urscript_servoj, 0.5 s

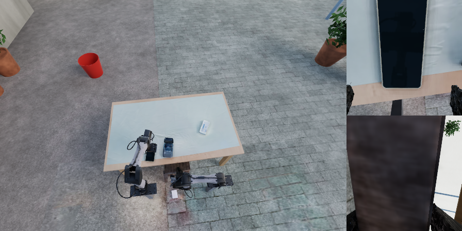R joints 85 181 70 55 66 -34, 185 3 260, 93 14 -33, 33 3 94, 58. L joints -14 89 72 -67 0 -5, 283 244 636, 10 -2 -100, -16 -99 0, 93. Camera -199 92 1910, 53 -5 -85, -10 -99 0
servoj([1.4873, 3.1596, 1.2142, 0.9540, 1.1545, -0.5901]) # right
rq_move(98) # right
servoj([-0.2380, 1.5470, 1.2503, -1.1679, -0.0060, -0.0827]) # left
rq_move(3) # left

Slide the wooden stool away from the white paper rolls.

servoj([1.4272, 3.1540, 1.2136, 1.0084, 1.0202, -0.6639]) # right
rq_move(200) # right
rq_move(0) # left
